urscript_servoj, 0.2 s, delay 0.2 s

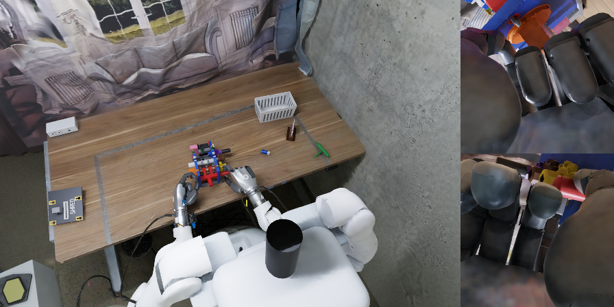R joints -78 -25 -36 -103 -71 -23 -35, 439 -39 70, 72 30 -62, -69 29 -66, 12, tips -44 -155 228, -44 -177 229, -8 -128 156, 13 -124 144, 20 -139 139. L joints 63 35 43 -78 6 -41 45, 450 87 97, 45 -89 -7, 89 45 -1, 0, tips -43 167 216, -45 171 217, -16 144 139, 0 148 130, 17 150 127. Camera -195 170 1238, 52 -19 -83, -34 -94 0
servoj([-1.3547, -0.4323, -0.6333, -1.7993, -1.2384, -0.4091, -0.6166]) # right
rq_move(223) # right
set_thumb([-0.044, -0.155, 0.228]) # right
set_index([-0.044, -0.177, 0.229]) # right
set_middle([-0.008, -0.128, 0.156]) # right
set_ring([0.013, -0.124, 0.144]) # right
set_little([0.020, -0.139, 0.139]) # right
servoj([1.0967, 0.6095, 0.7480, -1.3626, 0.1020, -0.7181, 0.7797]) # left
rq_move(255) # left
set_thumb([-0.043, 0.167, 0.216]) # left
set_index([-0.045, 0.171, 0.217]) # left
set_middle([-0.016, 0.144, 0.139]) # left
set_ring([0.000, 0.148, 0.130]) # left
set_little([0.017, 0.150, 0.127]) # left

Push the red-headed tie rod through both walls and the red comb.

servoj([-1.3543, -0.4312, -0.6337, -1.8003, -1.2396, -0.4097, -0.6166]) # right
rq_move(181) # right
set_thumb([-0.048, -0.148, 0.231]) # right
set_index([-0.046, -0.180, 0.230]) # right
servoj([1.0967, 0.6095, 0.7508, -1.3630, 0.1063, -0.7219, 0.7763]) # left
